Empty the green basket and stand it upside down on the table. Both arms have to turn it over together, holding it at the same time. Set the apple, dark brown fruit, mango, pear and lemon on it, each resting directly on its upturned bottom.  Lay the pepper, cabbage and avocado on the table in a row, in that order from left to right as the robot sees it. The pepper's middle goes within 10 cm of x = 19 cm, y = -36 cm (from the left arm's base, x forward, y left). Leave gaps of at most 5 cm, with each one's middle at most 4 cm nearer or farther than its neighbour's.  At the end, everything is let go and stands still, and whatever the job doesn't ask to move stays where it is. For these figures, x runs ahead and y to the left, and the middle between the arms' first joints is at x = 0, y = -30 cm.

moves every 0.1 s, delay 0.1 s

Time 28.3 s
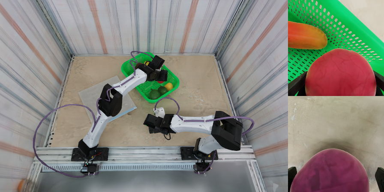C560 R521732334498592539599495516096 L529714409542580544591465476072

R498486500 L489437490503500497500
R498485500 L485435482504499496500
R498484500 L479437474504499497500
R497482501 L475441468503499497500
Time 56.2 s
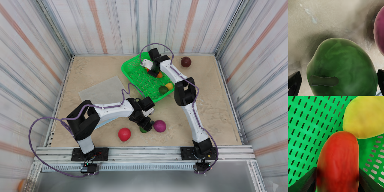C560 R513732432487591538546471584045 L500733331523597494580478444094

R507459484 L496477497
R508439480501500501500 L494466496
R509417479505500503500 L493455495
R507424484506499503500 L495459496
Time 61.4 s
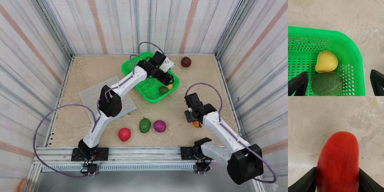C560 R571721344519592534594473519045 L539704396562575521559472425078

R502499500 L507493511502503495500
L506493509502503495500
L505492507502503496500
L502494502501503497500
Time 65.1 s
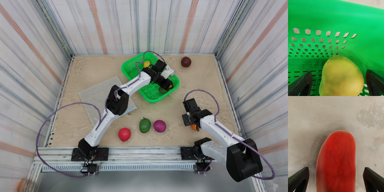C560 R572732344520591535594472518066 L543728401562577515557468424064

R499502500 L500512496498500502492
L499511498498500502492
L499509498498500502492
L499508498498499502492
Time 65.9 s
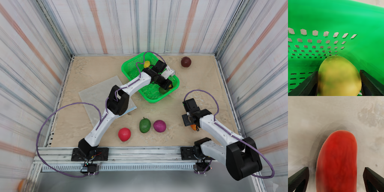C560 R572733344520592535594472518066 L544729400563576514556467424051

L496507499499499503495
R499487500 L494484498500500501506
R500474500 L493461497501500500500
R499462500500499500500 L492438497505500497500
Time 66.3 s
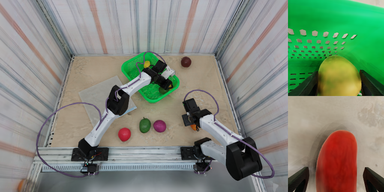C560 R572732344521592534594472518066 L543729400562577513557466425051

R499455499499498500500 L494417498508500494500
R501470495497498500500 L498418501510500492500
R503485490496499499500 L501419502511501491500
R504496488495499499500 L504424505512501490500
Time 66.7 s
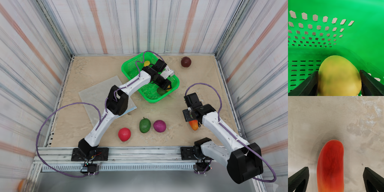C560 R570721347519591537594473518066 L541726398559580512559467426051

R503484491495497499500 L503407504515501487500
R501483494497497500500 L503410504514501487500
R501484497 L503412504514501487500
R502491495 L504423504513501488500
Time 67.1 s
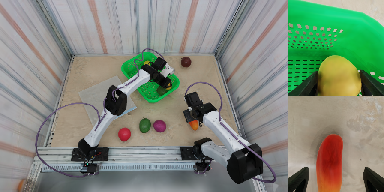C560 R570719346519592535594473521066 L541718398561578515558468425051

R502482494497497500500 L502415502514501487500
R501481495497497501500 L502422502513501488500
R501482497 L502423503513501488500
R501491495 L503428503513501489500
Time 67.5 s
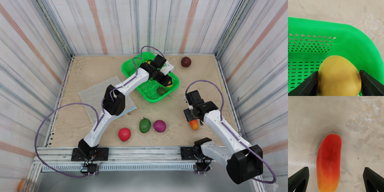C560 R570716346518592534594474523066 L541714398563576516558469424051

R498489497497497500500 L494425495512499489500
R498489498498498500500 L494428495512499489500
R498489499 L496426498513499488500
R500494497 L505424507515500486500
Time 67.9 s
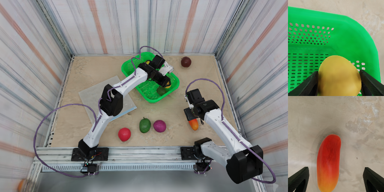C560 R570714346517593533593474525066 L537713395561578515559469425051

R497490500496497500500 L497424500514498486500
R494486503495496501500 L488423492513496487500
R494486503496496501505 L489423493513497487500
R497491499497497500505 L498419502515498485500
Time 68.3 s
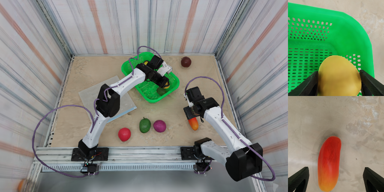C560 R569712347516593532593475527067 L534710392561578517560469426051

R499495495498498500500 L506427508515499485500
R495493499497497500500 L493441496511496488500
R491489505496495501500 L480447485509494490500
R487486510495494501500 L470445477508492490500
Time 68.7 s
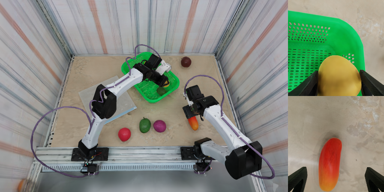C560 R568711348516594530593476529071 L530708389560578519561470427051

R489488507496495501500 L482434489512494488500
R484491511495494501505 L485432492513493487500
R479492515494494501505 L482439490512493487500
R473492523494493501500 L472451480509491490500
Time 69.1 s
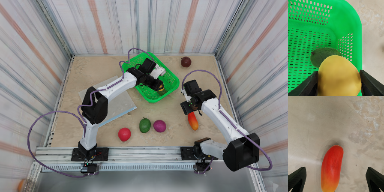C560 R564709354514595527591477534075 L522705382559578522566470431051

R479493516496494501500 L480450488509493489500
R480493516496494501506 L481447490510493489500
R478492519496494501506 L479450489510492489500
R472491526495493501500 L470456481509491490500
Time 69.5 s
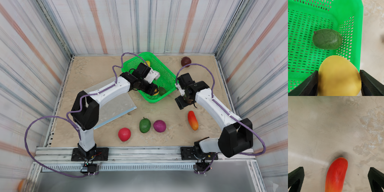C560 R557708362512596525590479539081 L514704375556579523570469435051

R479493516496495501500 L478454488509493490500
R479494515495495501505 L479453490510492489500
R478493515494494500505 L476457489509492490500
R472493523494493500500 L467464480507490492500
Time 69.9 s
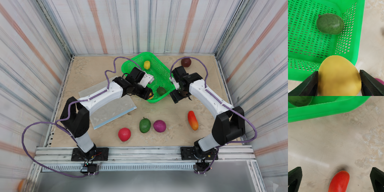C560 R551706371510597524588481543086 L506703368554580526574469440051

R480496514494494500500 L476461488508492491500
R481496511493494500505 L475462487508492491500
R480495512492494500505 L471468484506491493500
R474494520493493500500 L464473477505490494500
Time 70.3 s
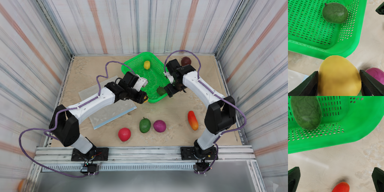C560 R544705380508597522586482547090 L498702362553580529577469445051

R480497510493494500500 L473471484506492493500
R481498508492494499506 L473475484505492493500
R480497510491494499506 L470482483504491494500
R474496519491493500500 L464488477503490495500
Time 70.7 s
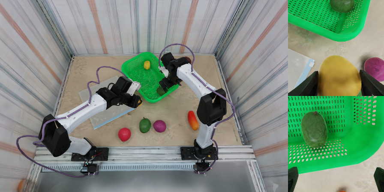C560 R537703388506598520584484551095 L489701355550581531581469450051

R482500508492494499500 L470498481504490495500
R492502493491496498500 L479507488506491494500
R499502484492497498500 L486515495506492494500
R499500487494498498500 L495503502508494492500
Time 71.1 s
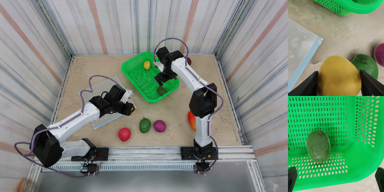C560 R532703393505598518583486554096 L480710348545584530585470457051

R498500490495498499500 L503492510511495490500
R498500490495498499500 L508486515514496488500
R498501492496498499500 L509489514513496489500
R499502495497499499500 L508490512512497489500
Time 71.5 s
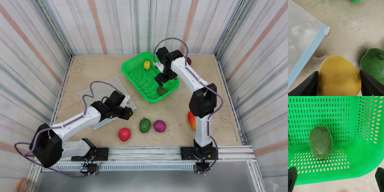C560 R532703391505599515582487556096 L478719346542585531587471461051

R500502497 L509486513512497489500
L509486513511497490500
L509485512510497490500
L509486512510498491500
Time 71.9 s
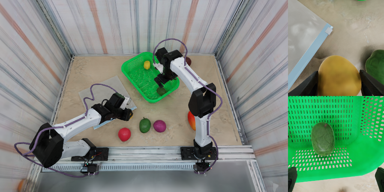C560 R532703390506599513582488556096 L478721347543584533588471462051

L509488510509498491500
L508489510509498492500
L508486510509498492500
L509482510509499491500
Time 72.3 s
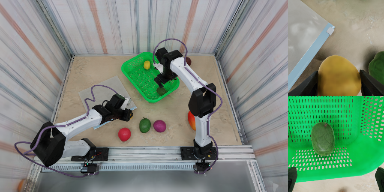C560 R532703390506599513582488556096 L477724348542584534588471463051

L509480509509499491500
L509480509509499491500
L508481508509499492500
L508480508509499492500
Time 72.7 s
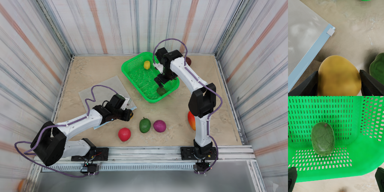C560 R532703390506599513582488556096 L478724348543583535588470463051

L508480507508500493500
L507481507507500493500
L505487505505500495500
L503494502502500498500
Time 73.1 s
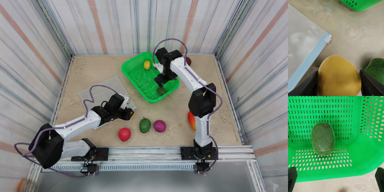C560 R532703390506599513582488556096 L480719350548578541586468461051

hold
hold
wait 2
R492513499498499505495 L499510499
R484525496495498509495 L499519499
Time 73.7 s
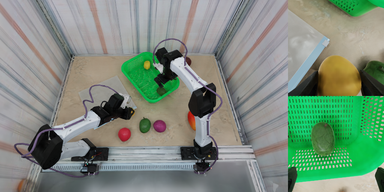C560 R532703390505599513582488556094 L480719350548577541586467461051

R485527495495498509500 L499519499
R489536497496498506500 L500521500
R492542501498499504500 L502520503
R495544502 L502521503
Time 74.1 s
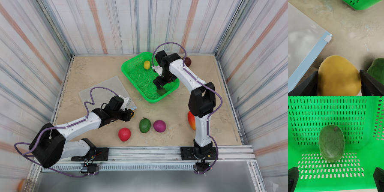C560 R529712388499600508582496558091 L479725349548578541586467461051

R495547504 L502518502
R495550506 L502511503
R496544505 L503507503
R496536504 L502508502
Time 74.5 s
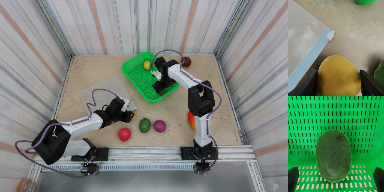C560 R528725389499600508582496558091 L480728350548577541586467461051

R497527504 L500511501
R498520502 L499511500
R499517499 L500510500
R500515497 L500509500
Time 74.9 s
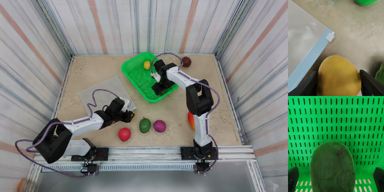C560 R527728391498599510582496558091 L480730350548577541586467461051

R500514495 L500509500
R501514494498499500495 L499508499499500501522
R501512495498499500495 L499508499499500501522
R500507497499499500492 L499507499499500501514
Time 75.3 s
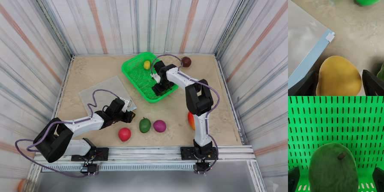C560 R527731390498600509581497558087 L480730350549577542586467461071

R499502500500500500492 L499507499
R500500500500500500492 L499506499
R500500499500500500492 L499504499
R500500499500500500492 L499502499
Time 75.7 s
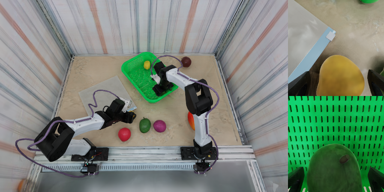C560 R527732390497600509581497558076 L480731350548577541586467461072

R500500499500500500492
R500499499500500500492
R500499500500500500492
R500499500500500500492
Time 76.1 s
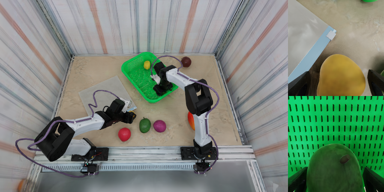C560 R527732390497600509581497558063 L480732350548578541586467461072

R500499500500500500492
R500499500500500500492
R500499500500500500492
R500499500500500500492
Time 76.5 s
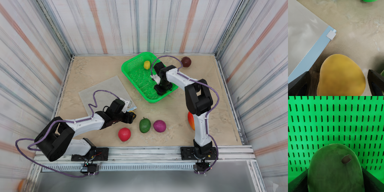C560 R527732390497600509581497558052 L480732350548578541586467461072

R500499500500500500492
R500499500500500500492
R500499500500500500492
R500499500500500500495
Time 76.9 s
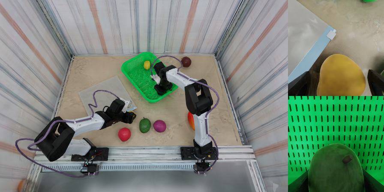C560 R527732390497600509581497558050 L480732350548578541586467461072

R500499500500500500506
R501476499 L493481492
R502454498 L487462484
R502432498502500501500 L483443481502497501500
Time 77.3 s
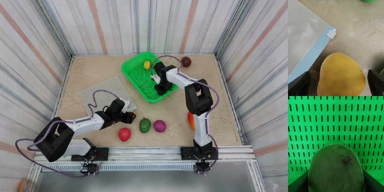C560 R527730390498600508581497558050 L478729348548577541586467461072

R503419496504500502500 L483434482504493502500
R506413489505500503500 L488437497505488504500
R508411483505499503500 L488446510506484505500
R512430470504498502500 L491467527504484506500
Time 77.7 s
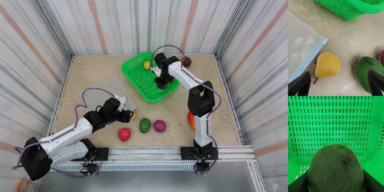C560 R526709391495599514581496558050 L478707347547572551587469463072

R515449459502497500500 L496482537503487505500
R517466451499496499500 L501492542502490504500
R517480449498495499500 L504492546504491502500
R517489450498495499500 L509482550508493498500
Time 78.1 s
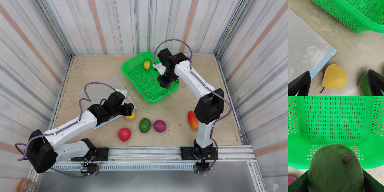C560 R529697380494599515579496561050 L477709356536576554593476473072

R517493450499495499500 L513476554510494496500
R511491466501497500500 L510476542509496496500
R510490468502497501500 L510477542509497497500
R511492466501497500500 L511478545509497498500
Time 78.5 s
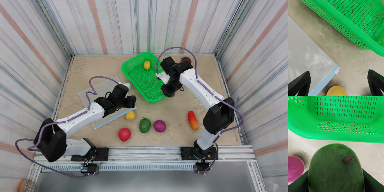C560 R533697367495599512576496564050 L480708367534574558594476476072

R513495457500496500500 L512480553509496498500
R509492470502497501500 L509481542508497498500
R511492469502497501500 L508481541508496498500
R512494465501497500500 L509480545508496499500
